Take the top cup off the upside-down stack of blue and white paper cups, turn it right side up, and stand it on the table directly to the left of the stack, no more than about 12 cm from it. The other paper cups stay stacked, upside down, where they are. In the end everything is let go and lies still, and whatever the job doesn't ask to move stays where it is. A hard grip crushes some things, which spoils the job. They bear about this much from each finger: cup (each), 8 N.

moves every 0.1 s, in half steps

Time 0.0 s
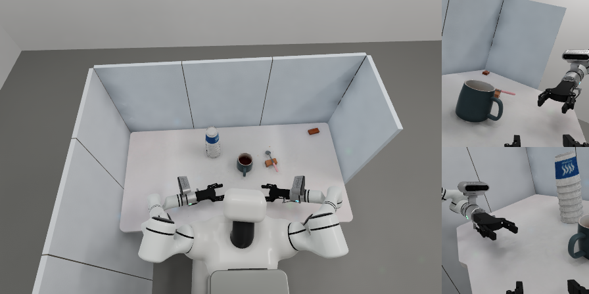C560 R543808362412540525536525590062e585751306 L500806363594520528533471410062e439751309

L500498502498500498500e500500502
L505490508493496495500e500498504
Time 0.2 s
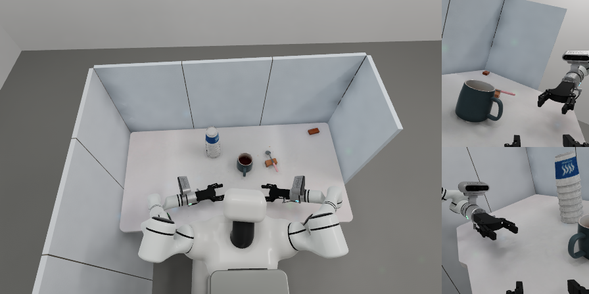C560 R543808362412540525536525590062e585751306 L500805364594520528533469411062e439750309

L508478517489494489500e503498506
L512466525484490481500e501496514
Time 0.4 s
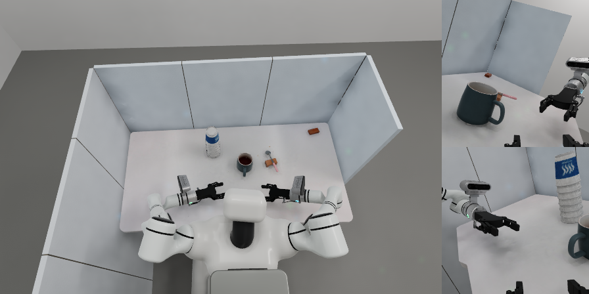C560 R543808362412540525536525590062e585751306 L501803366594517530534463414062e439750310

L515456533478488474500e500492520
L516448541473486468500e500490524
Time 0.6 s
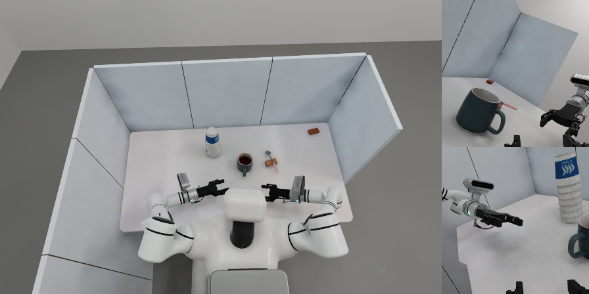C560 R543808362412540525536525590062e585751306 L502798369594510533534452419062e439750312

L514440547469486465500e502488526
L509434555464484461500e504490526
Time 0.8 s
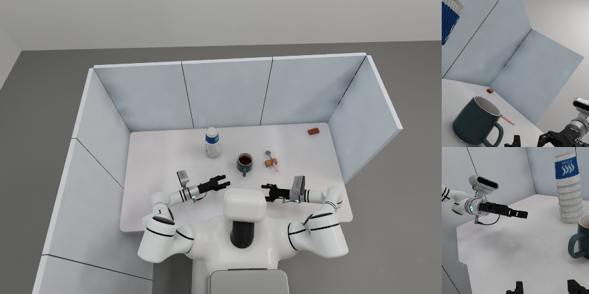C560 R543808362412540525536525590062e585751306 L503792374592502538531437428062e440749314

L507430558460484455500e506488528
L507428560458486452500e505484532
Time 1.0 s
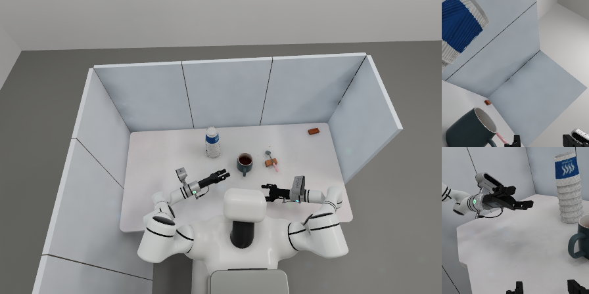C560 R543808362412540525536525590062e585751306 L503785381589493544523423441062e441748316

L505428562455488448500e505480538
L498430564453488446500e506476542
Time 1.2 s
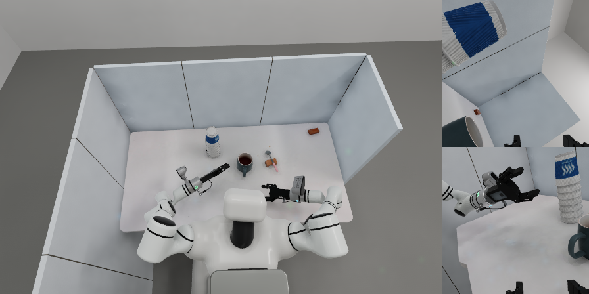C560 R543808362412540525536525590062e585751306 L504778387585484550509410457062e441746320

L488434569451488444500e508476541
L480436572451486440500e511476539
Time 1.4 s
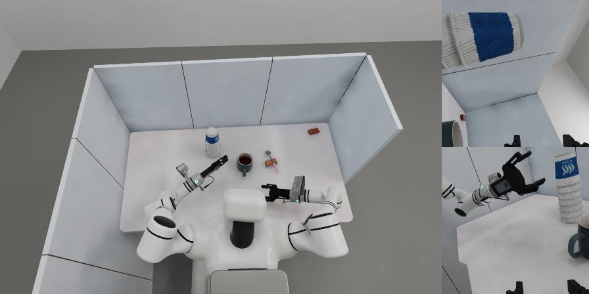C560 R543808362412540525536525590062e585751306 L503773392581479555496405470062e442744323

L474442571452488438500e515478533
L474452565452492438500e517480529
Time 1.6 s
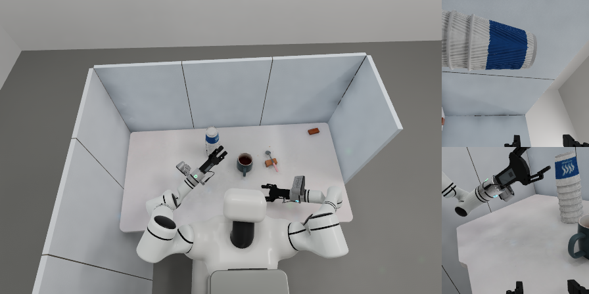C560 R543808362412540525536525590062e585751306 L499766401570471565469405491062e443741327

L475460560453492440500e515474535
L475468556455492440500e513470537
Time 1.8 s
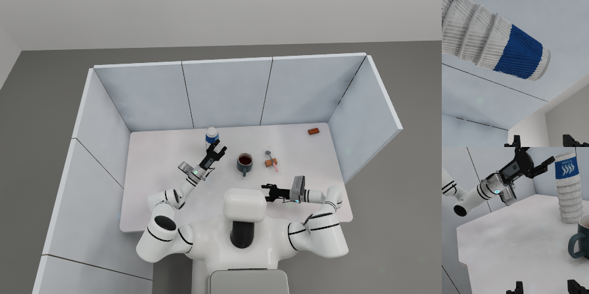C560 R543808362412540525536525590062e585751306 L497763407561469573449415506062e445739330

L467472555459492439500e515474531
L468484547459492441500e516476527
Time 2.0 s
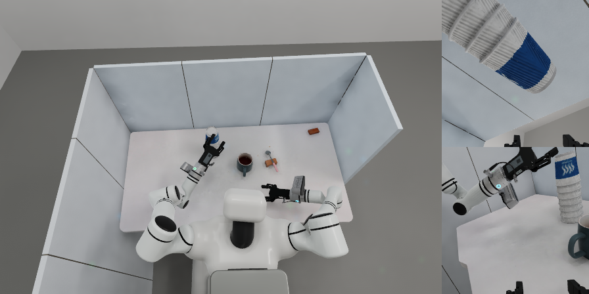C560 R543808362412540525536525590062e585751306 L493761412552468579431430517062e447736333

L471490541461492445500e516474527
L473496534465494447500e516474525
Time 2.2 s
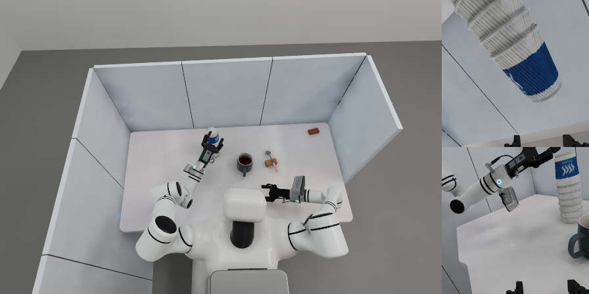C560 R543808362412540525536525590062e585751306 L490760416544470585418449524062e448734336

L473500531470494450500e516478519
L476504522472492456500e516478519
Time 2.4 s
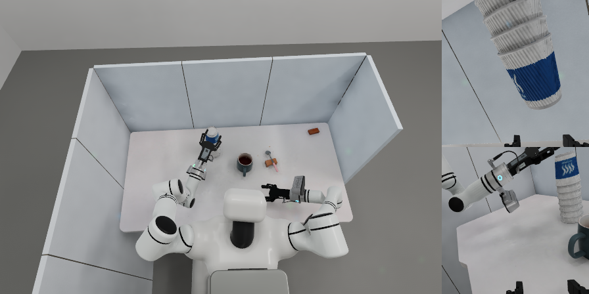C560 R543808362412540525536525590062e585751306 L487761419536473589410467527062e450732337

L481506516474492460500e514478517
L481506514479494466500e511482515
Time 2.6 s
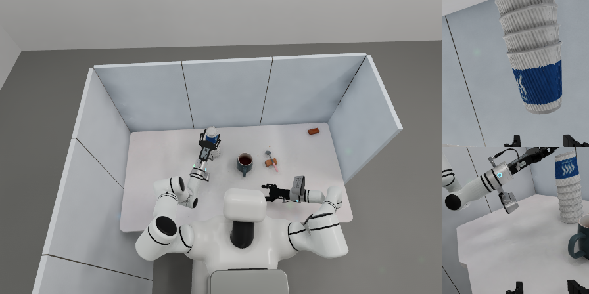C560 R543808362412540525536525590062e585751306 L485762420531476592405483527062e451730339

L483508512483494471500e509484511
L487506507486494479500e509488509
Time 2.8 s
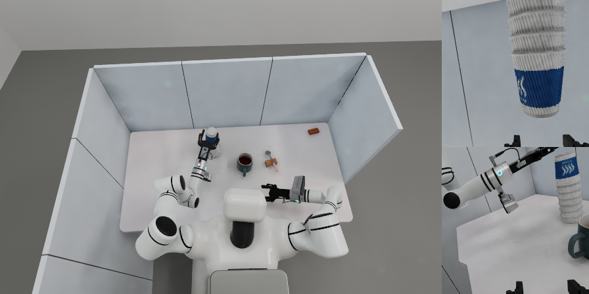C560 R543808362412540525536525590062e585751306 L484763421526479594404493526062e452729340

L492504503491496485500e507490507
L494500503495498490500e504494504
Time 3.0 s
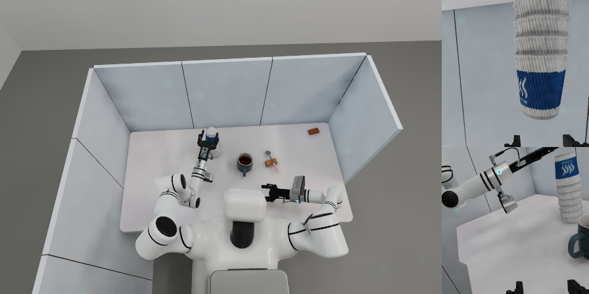C560 R543808362412540525536525590062e585751306 L483763421525481595403499525062e453728341

Le502498502
hold
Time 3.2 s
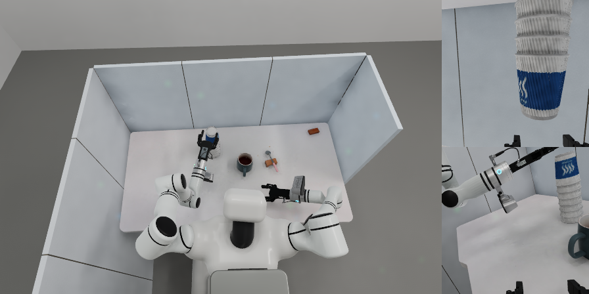C560 R543808362412540525536525590062e585751306 L483764422524481595403500525062e453727341

hold
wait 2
L503502514
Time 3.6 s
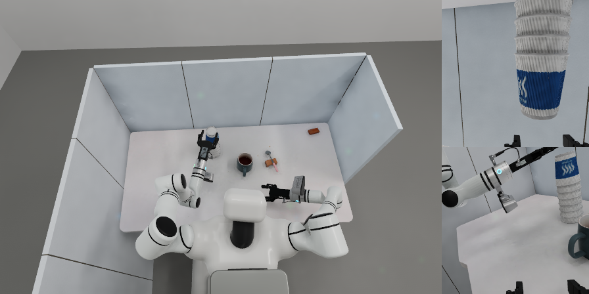C560 R543808362412540525536525590062e585751306 L483763422524481595403500524062e453727341

L506506526
L509514529
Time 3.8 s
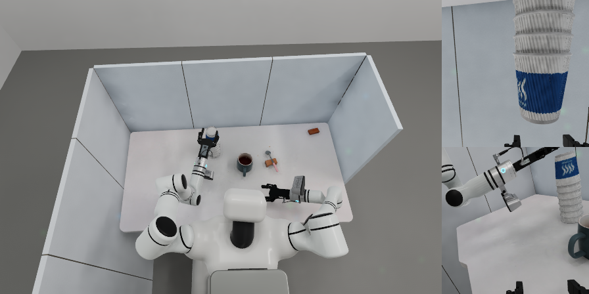C560 R543808362412540525536525590062e585751306 L483763424524481595403500524062e453728341

L508522525
L506528518
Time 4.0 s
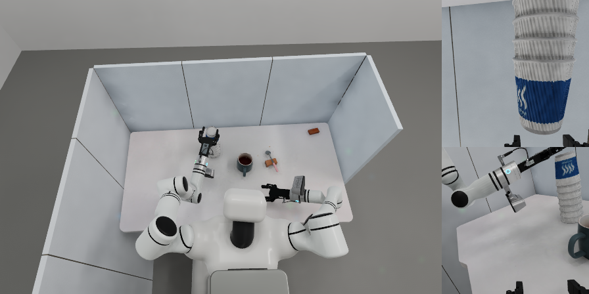C560 R543808362412540525536525590062e585751306 L484765428524480595403500524062e454731339

L505528512
L505526506
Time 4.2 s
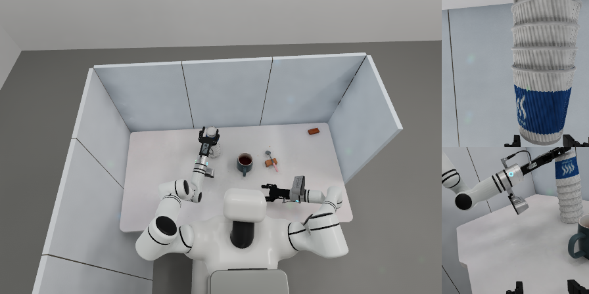C560 R543808362412540525536525590062e585751306 L484768429524480595403500524062e455733336

L506522501
L504520498
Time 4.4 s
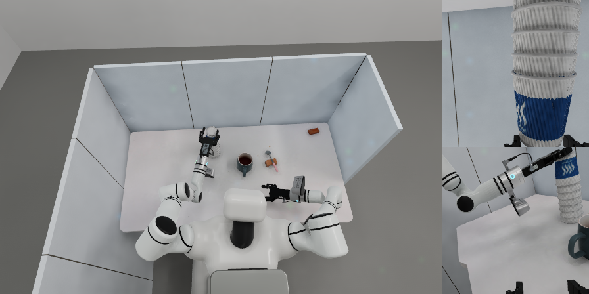C560 R543808362412540525536525590062e585751306 L484769430524481595403500524062e455735334

L504518498e495518484
L504518498
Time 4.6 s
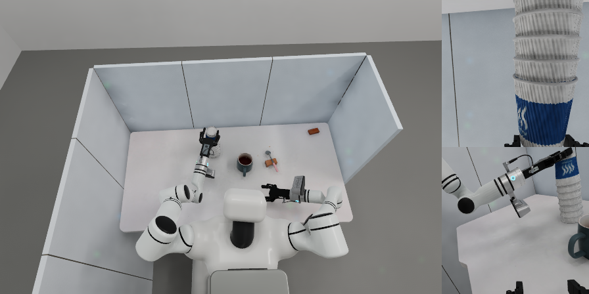C560 R543808362412540525536525590062e585751306 L484770430524480595403500524062e455737333

L502518498
L502514498
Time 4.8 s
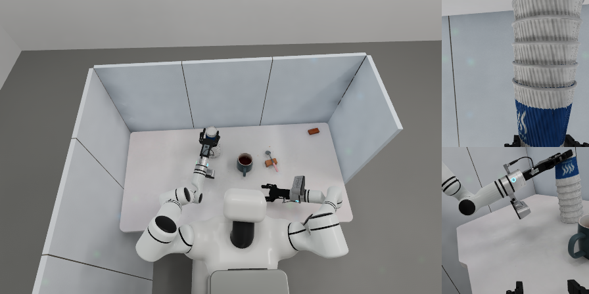C560 R543808362412540525536525590062e585751306 L484772430524481595403500524062e456739331

L504510498
L504510498
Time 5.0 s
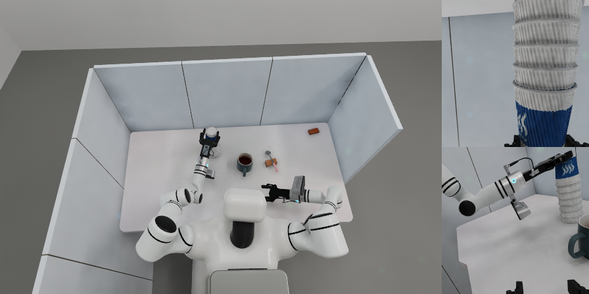C560 R543808362412540525536525590062e585751306 L484772430524481595403500524062e456740330

L502508498
L502506498
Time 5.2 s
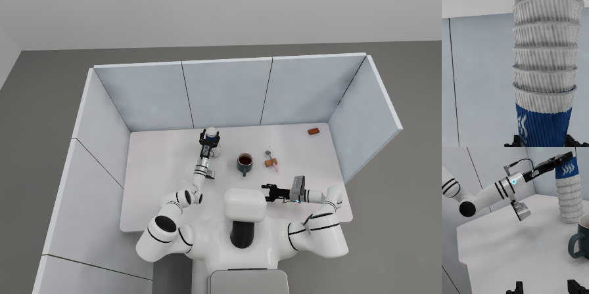C560 R543808362412540525536525590062e585751306 L484773429524481595403500524062e456741329

L502504500
L502504500
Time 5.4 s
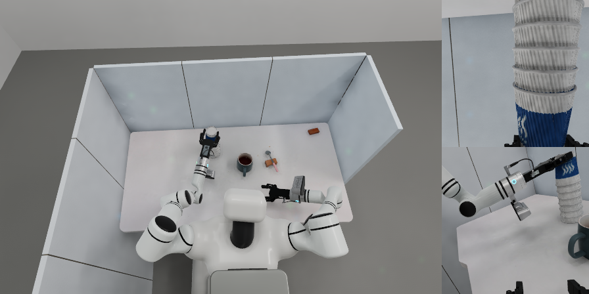C560 R543808362412540525536525590062e585751306 L484773430524481595403500524062e456741329

L502504498e496496504
L504502498e495496507
